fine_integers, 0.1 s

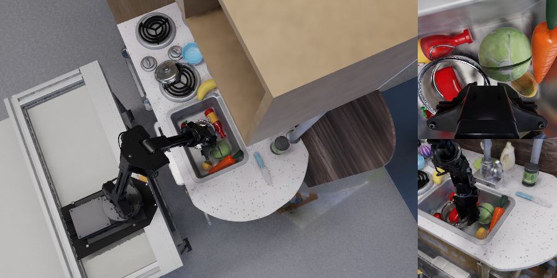R 276 74 39, 0 -1 -100, -21 -98 1, 27. Camera 202 -130 1060, 9 21 -97, 91 -41 0
27597,7409,3897,31169,-3307,14,2676

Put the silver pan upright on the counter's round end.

27572,7402,3390,31116,-3303,-152,0
